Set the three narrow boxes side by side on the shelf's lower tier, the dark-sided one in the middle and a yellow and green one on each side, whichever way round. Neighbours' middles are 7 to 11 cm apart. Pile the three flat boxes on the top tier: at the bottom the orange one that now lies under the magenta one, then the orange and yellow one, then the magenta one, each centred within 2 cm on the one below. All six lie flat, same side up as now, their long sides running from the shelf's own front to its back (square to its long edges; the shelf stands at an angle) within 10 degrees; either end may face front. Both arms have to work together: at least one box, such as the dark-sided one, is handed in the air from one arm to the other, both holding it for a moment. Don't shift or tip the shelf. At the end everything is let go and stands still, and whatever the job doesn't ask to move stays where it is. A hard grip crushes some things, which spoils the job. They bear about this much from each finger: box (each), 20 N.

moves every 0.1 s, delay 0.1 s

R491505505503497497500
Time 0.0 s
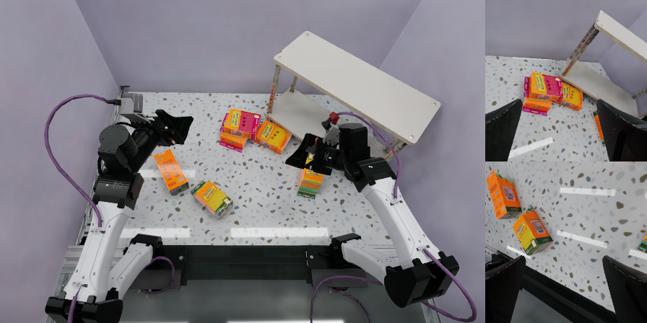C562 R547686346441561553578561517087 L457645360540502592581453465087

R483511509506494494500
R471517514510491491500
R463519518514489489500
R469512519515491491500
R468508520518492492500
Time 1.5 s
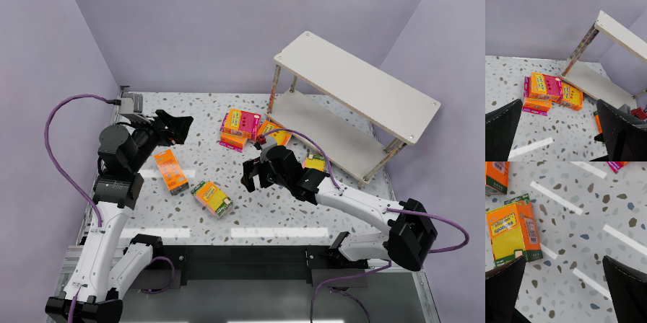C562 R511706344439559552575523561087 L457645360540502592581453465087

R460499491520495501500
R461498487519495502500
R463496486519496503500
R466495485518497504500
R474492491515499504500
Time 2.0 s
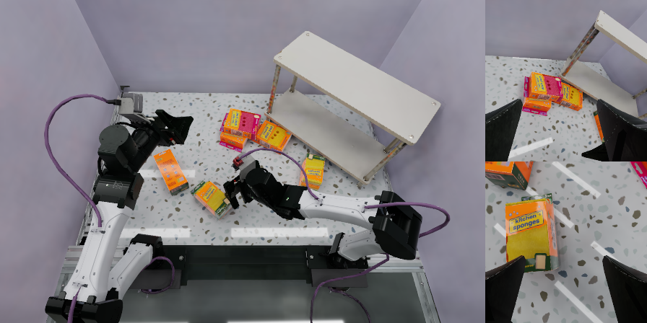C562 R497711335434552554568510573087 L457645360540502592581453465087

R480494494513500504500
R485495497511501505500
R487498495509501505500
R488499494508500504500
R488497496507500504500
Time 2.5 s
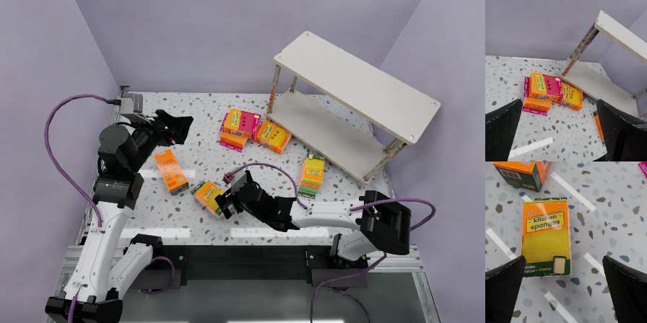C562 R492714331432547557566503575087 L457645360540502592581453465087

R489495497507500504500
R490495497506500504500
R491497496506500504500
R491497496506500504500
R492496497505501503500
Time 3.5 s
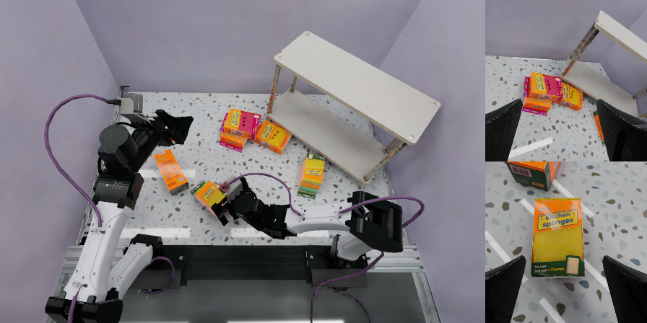C562 R489715328430543558564500577087 L457645360540502592581453465087

R497494501502501502500
R498497501
R498498500
hold
hold
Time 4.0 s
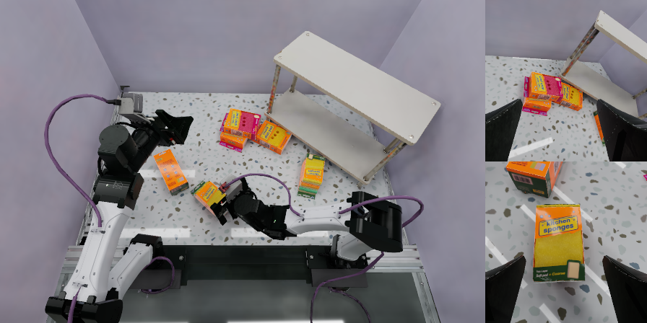C562 R489714329430540559565500576087 L457645360540502592581453465087

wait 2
R498502501
R497505501
R496506501500499501500
R496506501
R496505501
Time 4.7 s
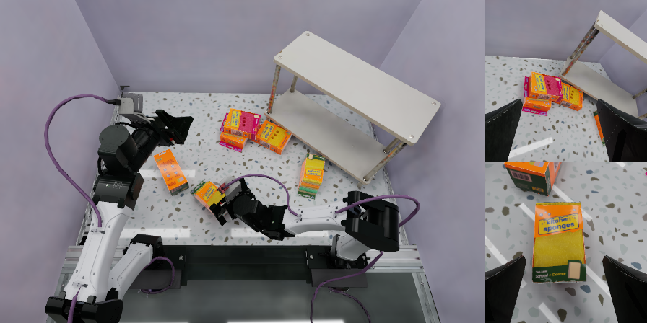C562 R488716329431541559565499576087 L457645360540502592581453465087

R497506501500498501500
R498508501
R498510501
R499510500
R499512500499497500500
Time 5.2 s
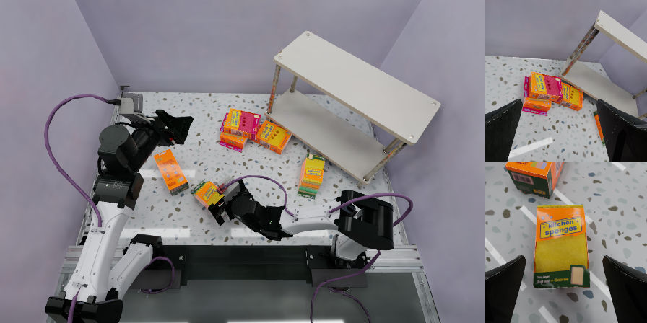C562 R486718329430539560565499576087 L457645360540502592581453465087

R499512500499497500500
R499511500499497500500
R500511500
R500511500
R501511500
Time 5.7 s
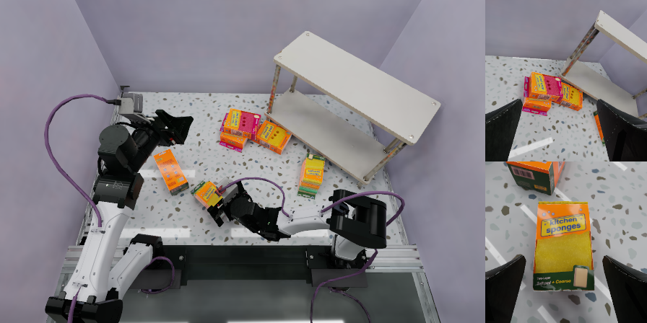C562 R485721329429539559563499577087 L457645360540502592581453465087

R501512499
R501512500
R501511500
R501511500
R502511499
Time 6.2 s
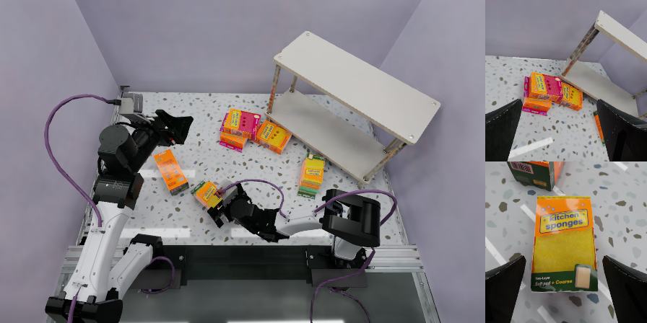C562 R485724329429540559563499577087 L457645360540502592581453465087

R502510500
R502511500
R502512500
R501511499
R502512500
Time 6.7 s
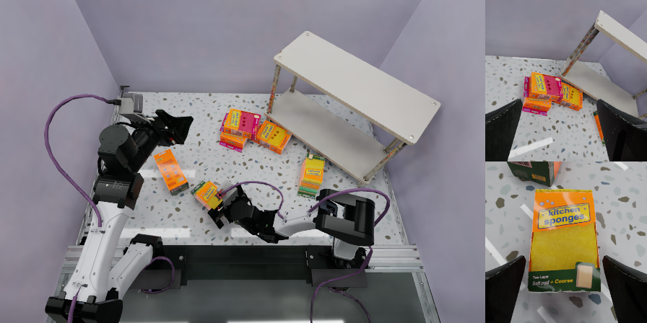C562 R485727329429540558563499577087 L457645360540502592581453465087

R501511500
R502510500
R502511499
R501511499
R501510499
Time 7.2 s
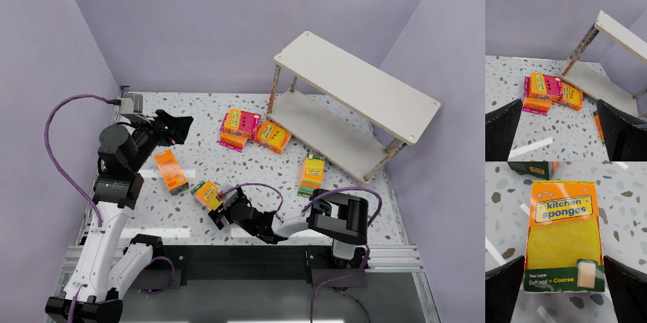C562 R485730329429539559563499577087 L457645360540502592581453465087

R501511499
R502511500
R502510500
R502508500
R502505500
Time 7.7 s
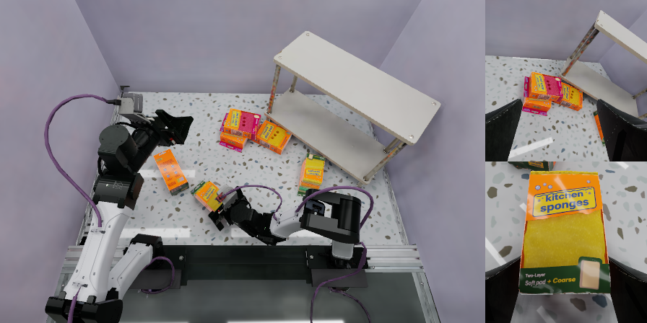C562 R485734329429540558563499577087 L457645360540502592581453465087

R502502500
R502502500
R503503500
R502503499
R501502499
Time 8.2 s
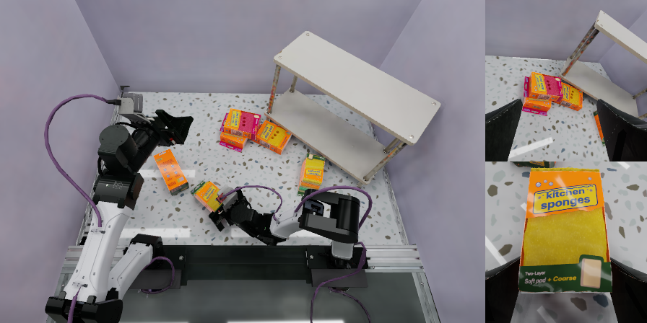C562 R485734329429540557562499578087 L457645360540502592581453465087

hold
hold
hold
hold
hold
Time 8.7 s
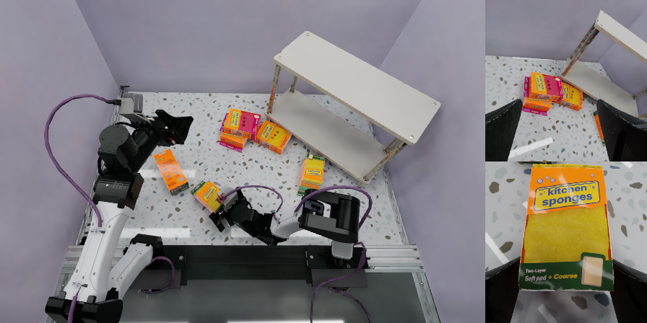C562 R485735328428540557562500579087 L457645360540502592581453465087

hold
R500500500500500500495 L499505504497499500500
R500500500500500500495 L497510507495498501500
R500500500500500500491 L495518512490496501500
R500500500500500500491 L494524516487495501500
R500500500500500500491 L492527518485494502500
R500500500500500500491 L490524517485493502500
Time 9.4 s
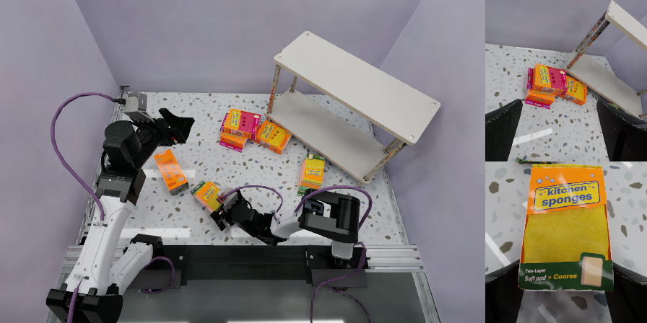C562 R485735328428540557562500579074 L456654363538514591582450473087

R500500500500500500491 L488520516486493502500
R500500500500500500491 L486519515487492502500
R499486500500500500491 L486520514486492502500
R499472500500500500492 L487522513486492502500
R506462508499505500495 L487520511486492502500
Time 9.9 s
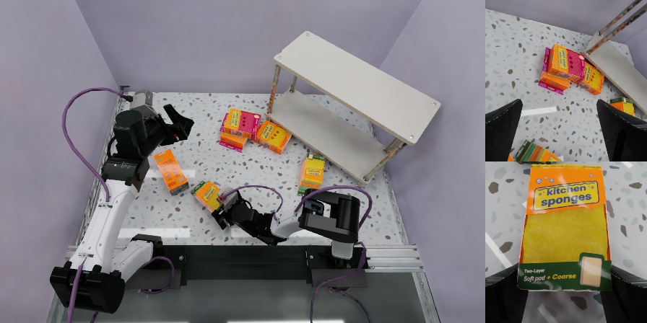C562 R486734328428541557562499579067 L453665369531533589585449489087

R511453515498509500506 L487517509488492502500
R512456520498511501500 L488512507490493502500
R521465526497516499500 L488511507491494502500
R529476528496519498500 L488512507490494503500
R530483526496519497500 L489511507491494502500
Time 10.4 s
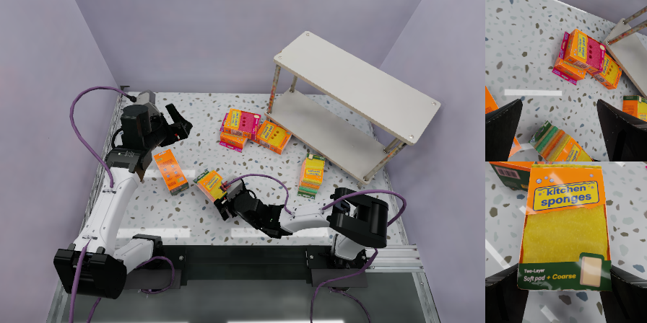C562 R491721334434542563569501572067 L450674371524547585587451502087

R533479526497521498500 L489512506491494503500
R534475526498522499500 L489513505490494503500
R532473524498521500500 L489511505491494502500
R535471525499522501500 L488511505491494502500
R538471525499522501500 L488512503490494502500
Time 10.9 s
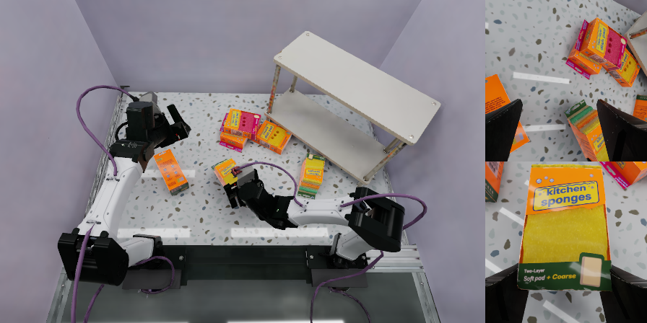C562 R502716343450546574583502555067 L448681372518559579588455513087

R538474522499521500500 L489511503491494503500
R540472523500522500500 L489512503490494503500
R541471523500523500500 L488514502490494503500
R537474520501521500500 L488511502491495503500
R539474522501523500500 L487513501490495503500
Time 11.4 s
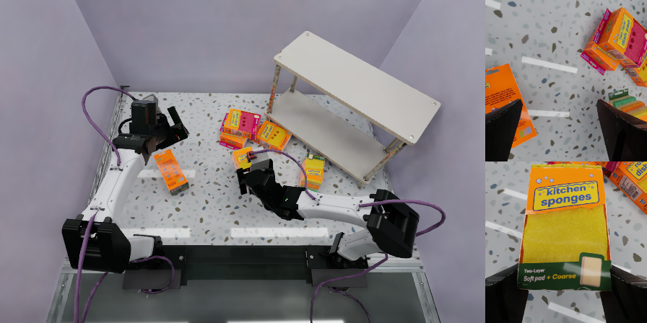C562 R515710351468547582594502535067 L445688372513569571589461523087

R540474524501524500500 L487513500489494504500
R535476522501522500500 L489510501491495503500
R535475526502523500500 L488513499489495504500
R536476527503524499500 L487514498489494504500
R531479524503521499500 L488511499490495504500
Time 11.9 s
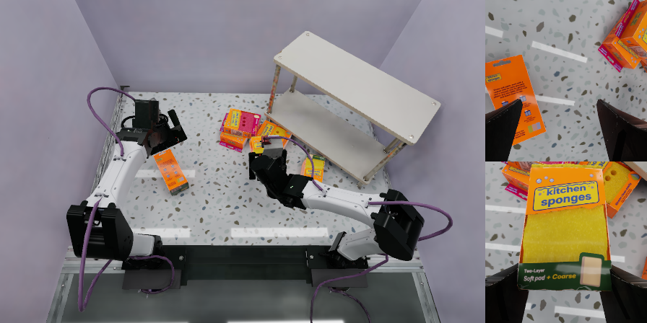C562 R525704359487547587599503513067 L442695371507578562589467531087

R531484529502522498500 L487512497490495504500
R530490532501522496500 L487512496489495504500
R526492530501521496500 L487510497490495504500
R527493534502521496500 L487511496490495504500
R527494534503521497500 L487511495489495504500
